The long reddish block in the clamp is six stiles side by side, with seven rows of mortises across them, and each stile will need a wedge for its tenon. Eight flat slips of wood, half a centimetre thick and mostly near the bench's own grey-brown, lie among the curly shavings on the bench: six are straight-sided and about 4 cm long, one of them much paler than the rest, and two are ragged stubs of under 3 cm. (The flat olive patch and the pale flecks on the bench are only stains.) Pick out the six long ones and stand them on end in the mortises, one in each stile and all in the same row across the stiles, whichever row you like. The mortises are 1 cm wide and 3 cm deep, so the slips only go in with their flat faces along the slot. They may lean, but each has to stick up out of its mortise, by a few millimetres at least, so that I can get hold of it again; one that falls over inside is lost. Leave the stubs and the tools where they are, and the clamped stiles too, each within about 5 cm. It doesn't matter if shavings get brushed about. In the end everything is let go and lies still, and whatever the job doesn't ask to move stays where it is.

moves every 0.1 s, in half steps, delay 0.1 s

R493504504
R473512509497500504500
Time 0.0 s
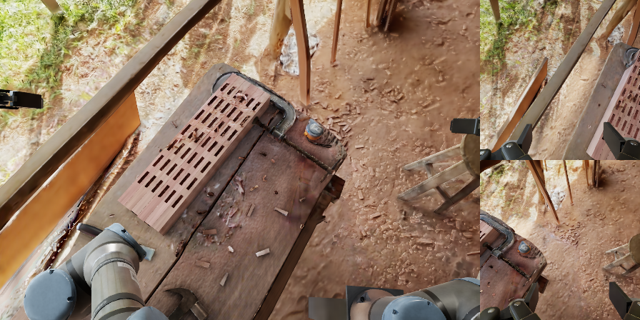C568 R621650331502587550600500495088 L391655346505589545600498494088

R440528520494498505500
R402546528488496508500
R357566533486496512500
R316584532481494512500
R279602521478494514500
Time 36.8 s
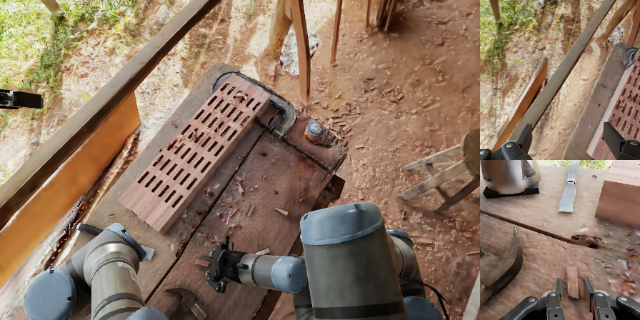C568 R479753272431571514519499598030 L391655346505589545600498494088

hold
hold
hold
R500500500500500500470
R500500500500500500470
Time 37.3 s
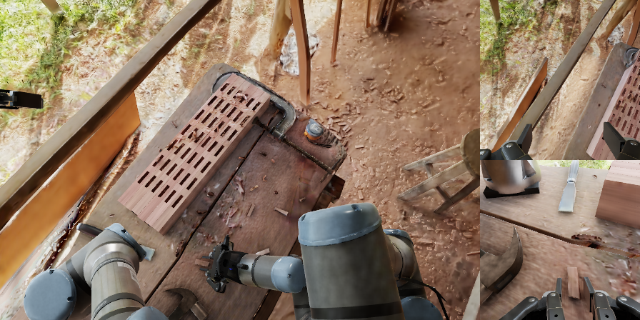C568 R479753272431571514519500598030 L391655346505589545600498494088

R500500500500500500470
hold
R500500500500500500484
R500500500500500500486
R500500500500500500486
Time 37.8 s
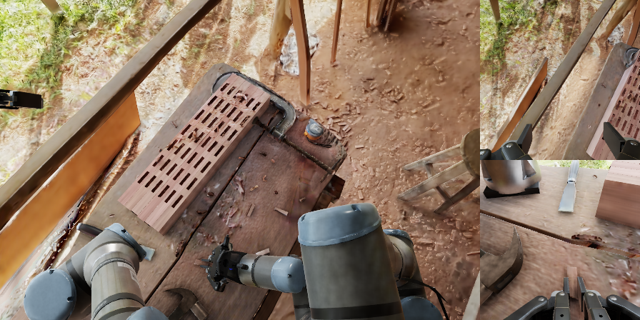C568 R479753272431571514519500598014 L391655346505589545600498494088

R500500500500500500486
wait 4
R500480500
R500460500
R491430522512490496490
R482406543522478491490
R471396571531468486490
R462390592537460485490
R457390605541456483490
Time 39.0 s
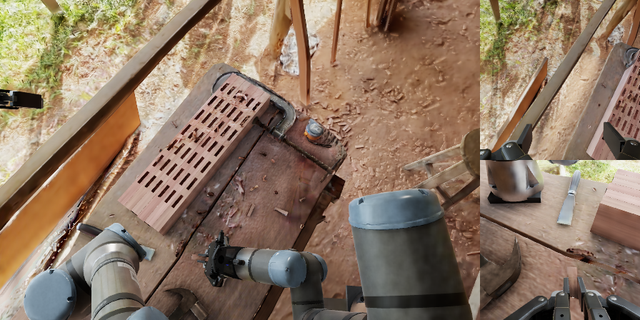C568 R476742277433572514510490599014 L391655346505589545600498494088

R454392616543454482490
R452396621543454482490
R451398624544454480490
R464422595533464485490
R476446566522476491490
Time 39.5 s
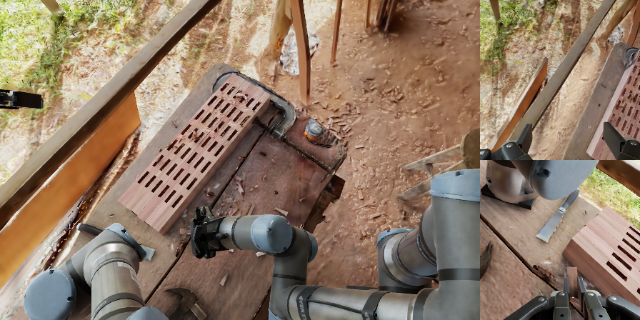C568 R469727295436576515485468594014 L391655346505589545600498494088

R486468539512486494490
R494482519505492497490
R496490509
R498494505
R499496503
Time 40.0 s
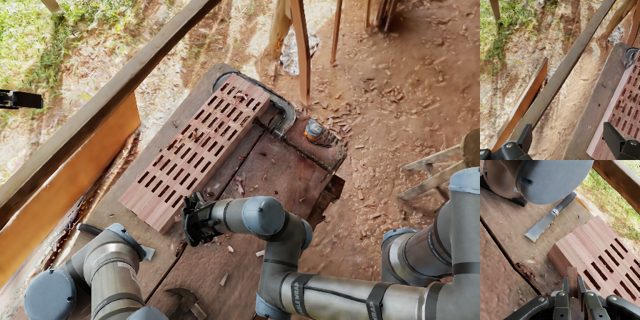C568 R467723299437576515478464591014 L391655346505589545600498494088

hold
hold
hold
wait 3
R498502501504498500490
R497502504508494498490
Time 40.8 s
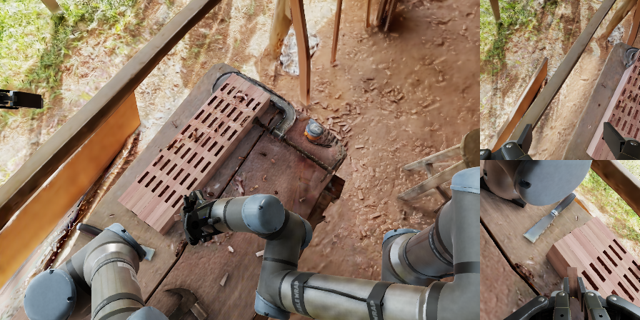C568 R467722300437576515478464591014 L391655346505589545600498494088

R494502510514488497490
R491504514518482495490
R488502520524478494490
R483502524529472494490
R482502532534468492490
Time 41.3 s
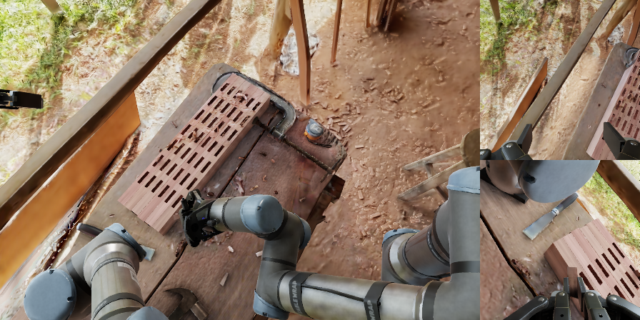C568 R466723301437576517470457585014 L391655346505589545600498494088

R480502535538464491490
R479502538544460489490
R476502541547456487490
R475502544552452487490
R476504549553450486490
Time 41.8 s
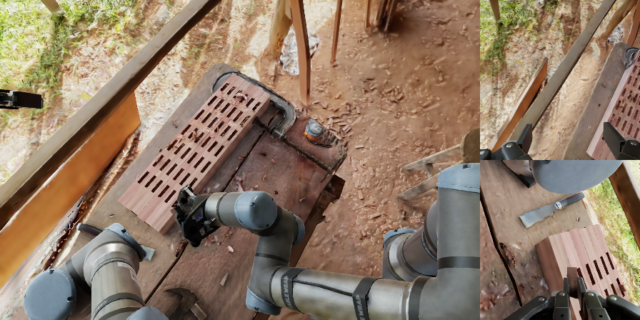C568 R463723307437575521450441563014 L391655346505589545600498494088

R475504551556448482490
R474504554558446481490
R472504555560444480490
R473506557561444478490
R474506558562442477490
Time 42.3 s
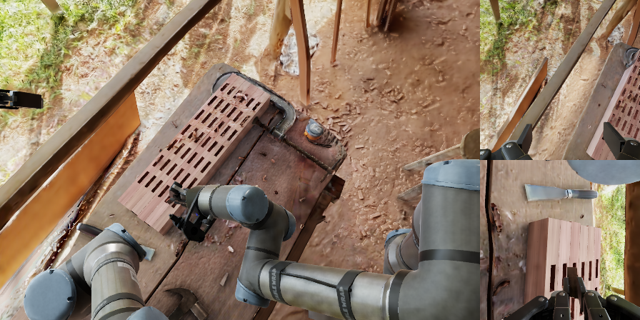C568 R459724314438574525433433531014 L391655346505589545600498494088

R474508558563442474490
R475508560563442474490
R475508560562442472490
R477508559562442472490
R477508559561444471490
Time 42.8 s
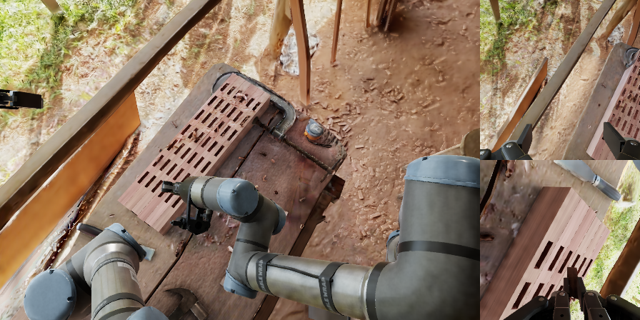C568 R455725322439573530421440487014 L391655346505589545600498494088

R478508558560444472490
R480510557558446472490
R482510557555448472490
R485510553553452473490
R485508550551454472490
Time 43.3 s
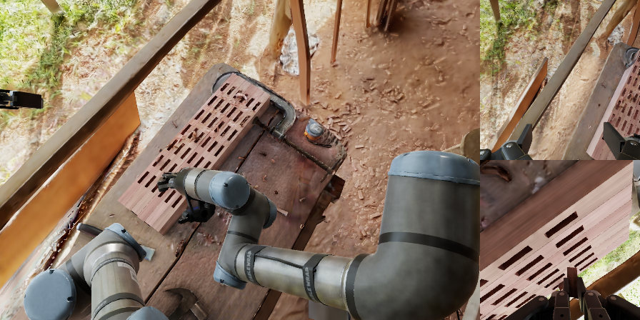C568 R452726331440572536424464446014 L391655346505589545600498494088

R486508548547458473490
R487508545544460475490
R490508541539464475490
R491508539534468478490
R492506533530472480490
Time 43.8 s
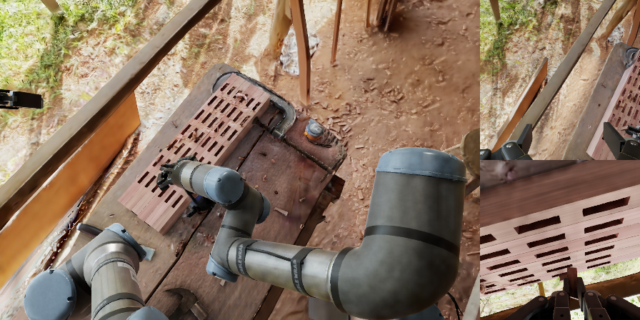C568 R451727337442571539433485427014 L391655346505589545600498494088

R494506528525476483490
R496506522520482487490
R498504517513488491490
R497504513509492495490
R497502508505496497490
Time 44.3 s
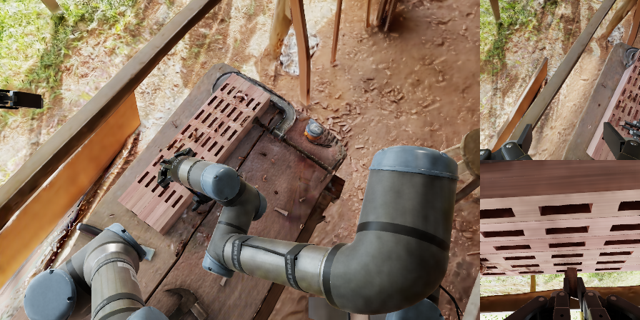C568 R450728341442571541440498420014 L391655346505589545600498494088

R498502505
R500502504
hold
hold
hold
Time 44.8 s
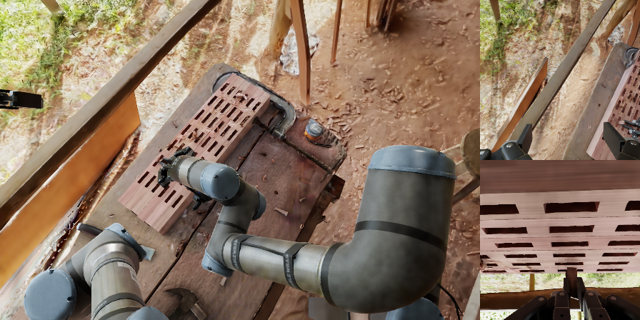C568 R450728341442570541441500419014 L391655346505589545600498494088

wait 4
R500504500
R501508502
R501508502
R501508502
R501508502
R500508500
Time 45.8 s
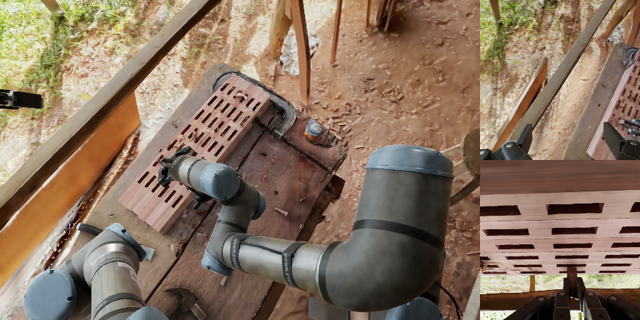C568 R450729342443570542441500419014 L391655346505589545600498494088

R500510500
R500510500
R502510499
R502510499
R501510497
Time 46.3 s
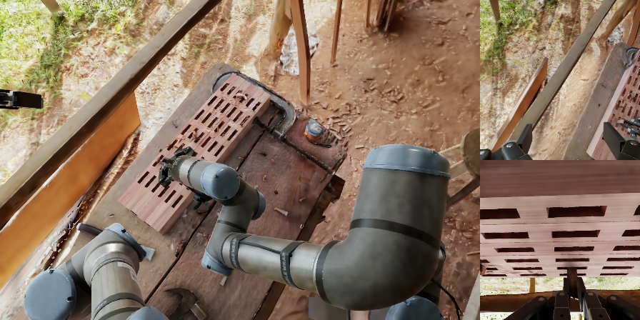C568 R450730342443570542441500419014 L391655346505589545600498494088

R501510497
R501512497
R501512497
R501510497
R501510497
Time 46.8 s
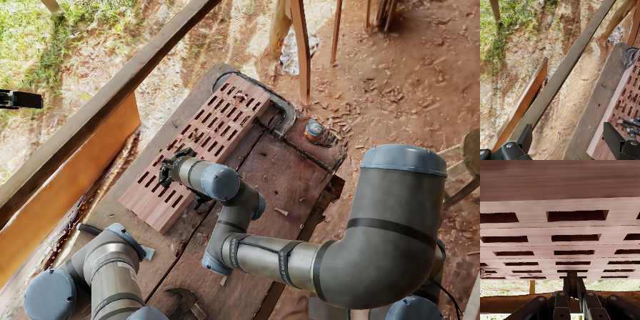C568 R450731342443570542441500419014 L391655346505589545600498494088

R501510497
R501510497
R501510497
R501510497
R501510497
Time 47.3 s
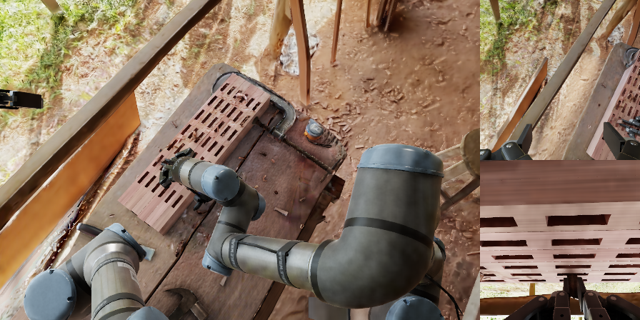C568 R450732342443570542441500419014 L391655346505589545600498494088

R501510497
R501508497
R501506497
R501504497
hold
